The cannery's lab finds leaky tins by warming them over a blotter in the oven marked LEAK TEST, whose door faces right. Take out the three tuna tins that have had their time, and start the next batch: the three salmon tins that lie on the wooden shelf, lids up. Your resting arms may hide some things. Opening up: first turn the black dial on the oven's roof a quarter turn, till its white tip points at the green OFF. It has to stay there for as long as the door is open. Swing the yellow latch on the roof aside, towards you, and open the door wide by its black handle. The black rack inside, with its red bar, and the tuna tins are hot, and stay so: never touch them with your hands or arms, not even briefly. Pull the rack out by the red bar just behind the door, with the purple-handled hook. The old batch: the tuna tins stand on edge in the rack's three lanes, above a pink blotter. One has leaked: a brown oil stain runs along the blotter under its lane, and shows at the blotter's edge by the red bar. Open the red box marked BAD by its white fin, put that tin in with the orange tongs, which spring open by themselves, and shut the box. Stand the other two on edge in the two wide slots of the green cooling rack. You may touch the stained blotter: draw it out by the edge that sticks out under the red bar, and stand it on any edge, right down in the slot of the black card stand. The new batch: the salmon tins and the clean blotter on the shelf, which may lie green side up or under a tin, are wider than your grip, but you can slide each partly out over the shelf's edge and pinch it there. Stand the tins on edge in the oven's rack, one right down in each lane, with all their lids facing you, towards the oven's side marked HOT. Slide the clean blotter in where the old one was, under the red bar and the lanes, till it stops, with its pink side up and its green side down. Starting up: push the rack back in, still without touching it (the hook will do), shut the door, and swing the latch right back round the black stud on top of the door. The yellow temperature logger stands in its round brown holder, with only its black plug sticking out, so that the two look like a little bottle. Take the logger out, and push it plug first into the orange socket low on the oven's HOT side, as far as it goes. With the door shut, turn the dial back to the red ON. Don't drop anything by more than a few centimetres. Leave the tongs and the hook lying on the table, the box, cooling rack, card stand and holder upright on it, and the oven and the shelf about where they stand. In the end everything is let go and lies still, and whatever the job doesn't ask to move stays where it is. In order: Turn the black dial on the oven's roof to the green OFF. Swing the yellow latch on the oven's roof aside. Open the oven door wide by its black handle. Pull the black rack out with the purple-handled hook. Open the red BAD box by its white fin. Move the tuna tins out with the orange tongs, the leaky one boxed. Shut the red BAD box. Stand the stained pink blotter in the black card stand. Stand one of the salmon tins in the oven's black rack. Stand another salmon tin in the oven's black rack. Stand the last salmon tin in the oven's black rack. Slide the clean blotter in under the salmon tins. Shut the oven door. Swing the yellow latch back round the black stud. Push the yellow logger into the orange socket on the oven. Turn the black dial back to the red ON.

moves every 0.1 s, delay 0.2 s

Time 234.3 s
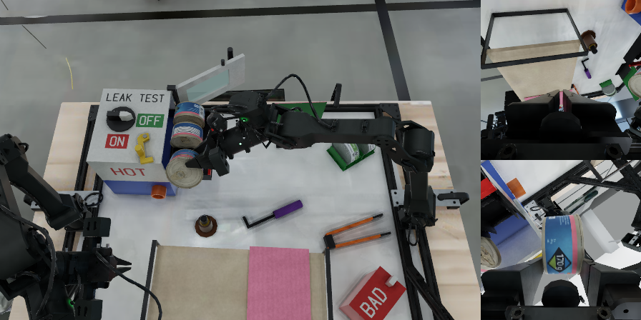C564 R468694349409536481499450413042 L444693285556581515503480598000

R496512519524501494490
R498510516522500494490
R499508514518500495490
R499507510513500495490
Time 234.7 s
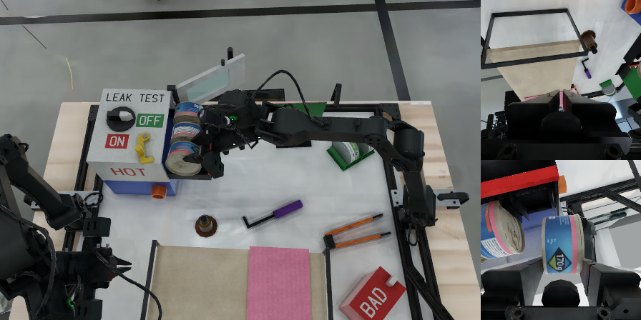C564 R467699356412547495496482402042 L444693285556581515503480598000

R500504506508500497490
R500501502504500499490
hold
hold
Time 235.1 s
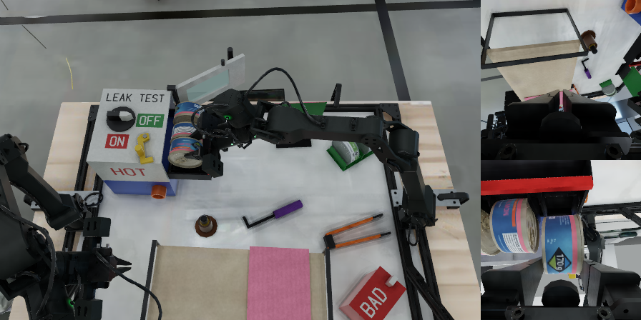C564 R467701359414551501496495400042 L444693285556581515503480598000

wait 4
R500502500
R499504500
R499505500
R499506500
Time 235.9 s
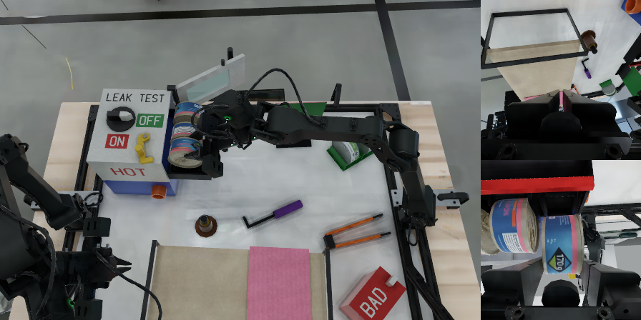C564 R466702359414551501496496400042 L444693285556581515503480598000

R499507500
R499506500
R499506500
R499506500
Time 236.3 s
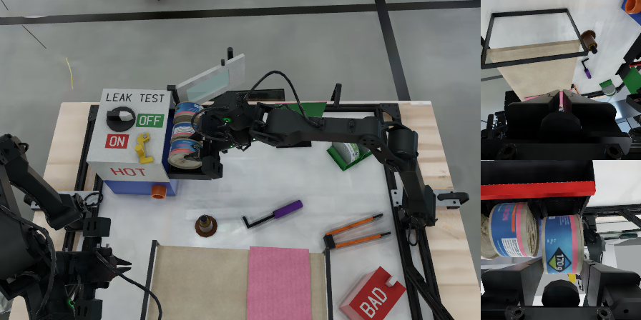C564 R466704359414551501496496400042 L444693285556581515503480598000

R499507500
R499506499
R499506499
R499506500
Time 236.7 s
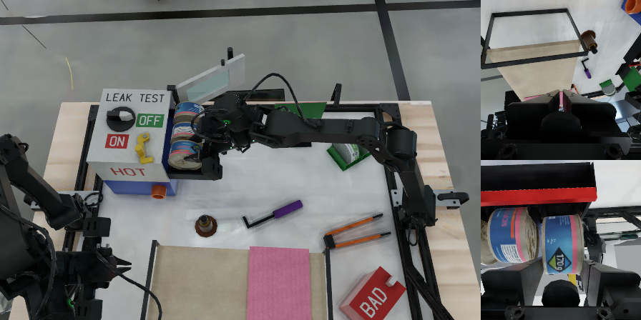C564 R466706359414551501496496400042 L444693285556581515503480598000

R499506501
R498507500
R499506500
R499506500
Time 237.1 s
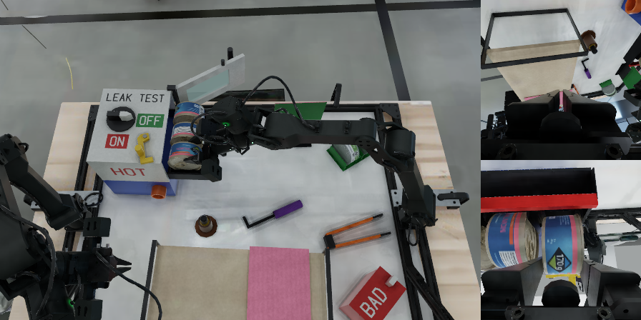C564 R465708359414551501496496400042 L444693285556581515503480598000

R499506499
R499506499
R499504500
R500502500
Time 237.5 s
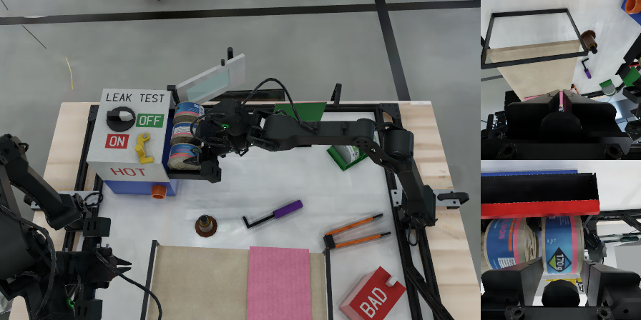C564 R465709359414551501496496400042 L444693285556581515503480598000

R500502500
R500502500
hold
R500501500500500500514
R500501500500500500511
R500502500500500499509
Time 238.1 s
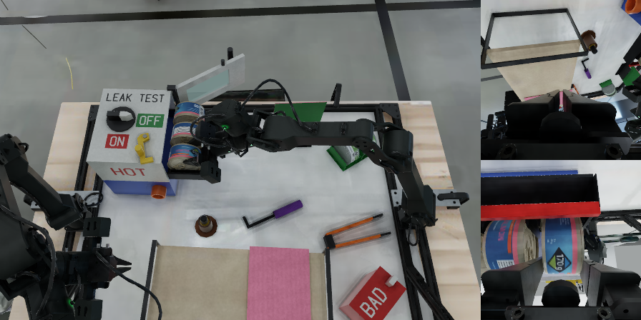C564 R465709359414550501496496400042 L444693285556581515503480598000

hold
hold
R501502499
R514485498499500500500
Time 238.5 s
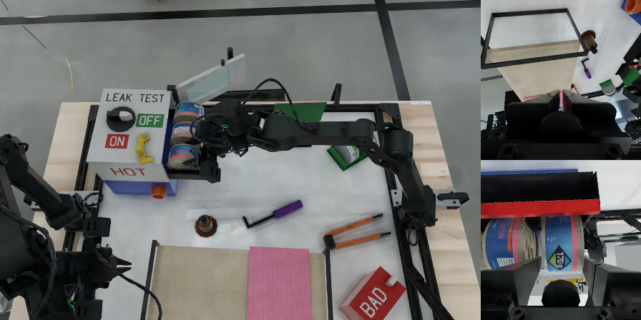C564 R465709359414550501496496400052 L444693285556581515503480598000

R526469498498500500500
R534464491492503502500
R536470485487505503500
R536475480483506504500
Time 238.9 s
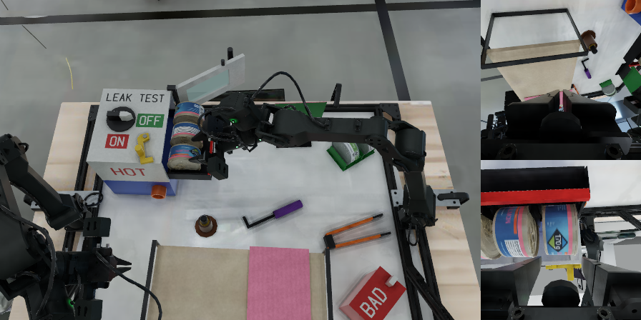C564 R473699358413549501495493400052 L444693285556581515503480598000

R536475479483506504500
R535475481483507504500
R535476480483507504500
R522486489490504502500
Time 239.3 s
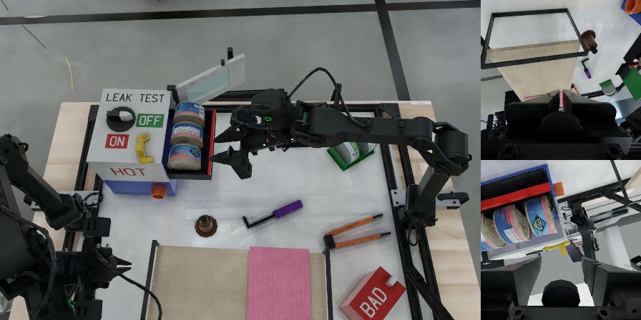C564 R487687350410544498487469406052 L444693285556581515503480598000

R507496496497501501500
hold
hold
hold
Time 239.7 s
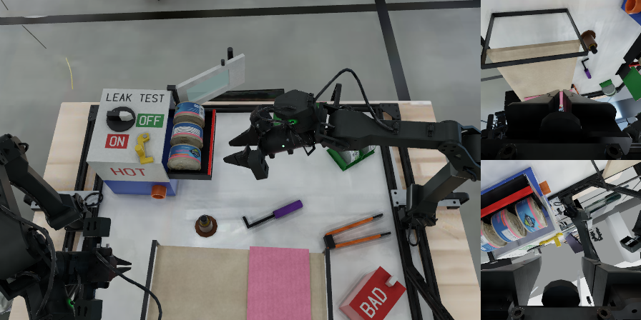C564 R492683347409541498484461409052 L444693285556581515503480598000

R501502500
hold
hold
hold
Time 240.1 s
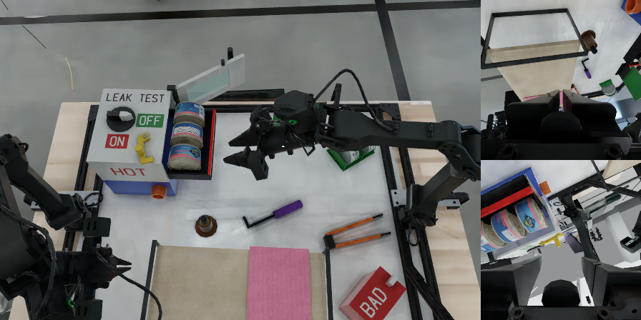C564 R492684347409541498484461409052 L444693285556581515503480598000

hold
R502500498498501500500
R508499492495501501500
R517499485491503502500
R525500479487504503500
R533502474483505504500
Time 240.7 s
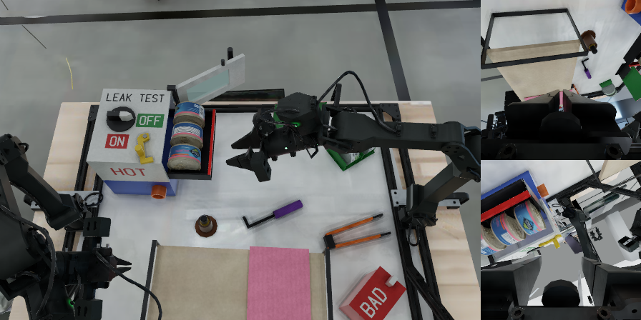C564 R496684344408540497483455412052 L444693285556581515503480598000

R539505472479505504500
R543508471477505505500
R546513473475505505500
R546518475474505505500
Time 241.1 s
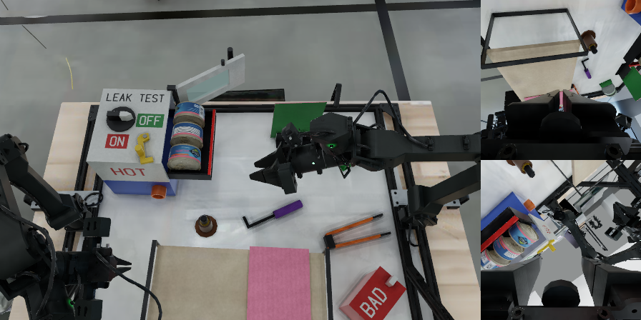C564 R511685333406534494480433429052 L444693285556581515503480598000

R545522478474504504500
R541524482474503504500
R537526485476502504500
R531525488478502503500
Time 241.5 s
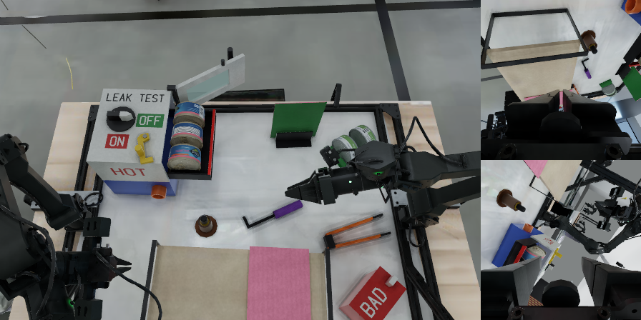C564 R529693324404525490481411458052 L444693285556581515503480598000

R525522491482502502500
R518517494486501502500
R510510497492500501500
R504505499497501500500
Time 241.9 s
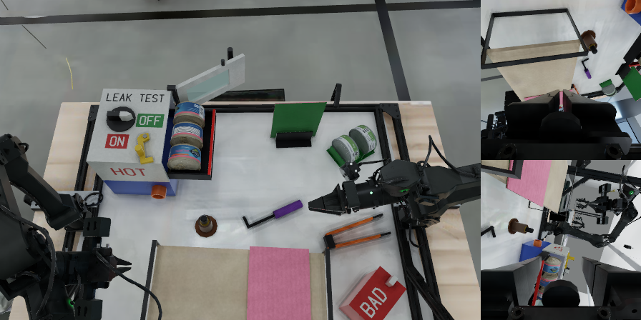C564 R540702320403518488484403483052 L444693285556581515503480598000

R501500500
hold
hold
hold
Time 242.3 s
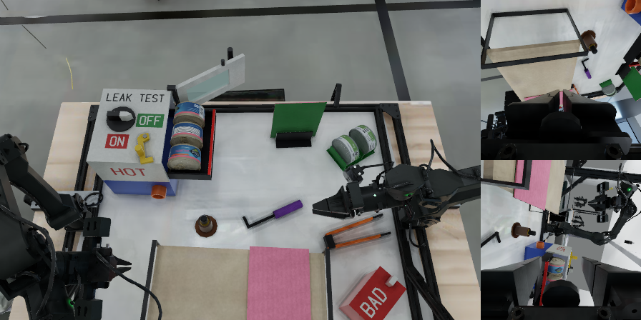C564 R541703320402518488484402485052 L444693285556581515503480598000

hold
L514490504494498503540
L528479507488495506540
L536474509485494508540
L534475507485495509521
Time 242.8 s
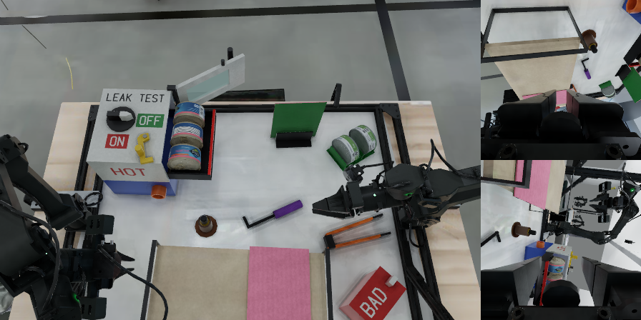C564 R541703320402518488484402485052 L450689287552585511500488599029

L520485504491497505508
L506494501497499501500
hold
hold
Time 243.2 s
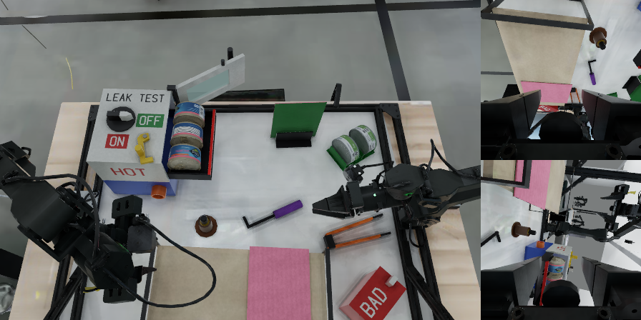C564 R541703320402518488484402485052 L458683288545589502496501600050

hold
L502501499499500501500
L506503495496500501500
L512508490493499502500
L519512485490498503500
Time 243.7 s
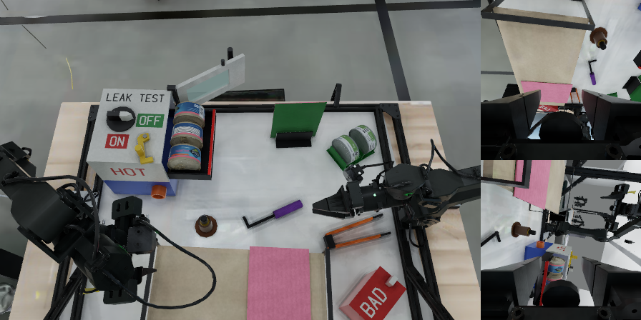C564 R541703320402518488484402485052 L459683288545590500494502600050

L526514483487497505500
L532516481483497505500
L537517480481497505500
L542518481479497504500
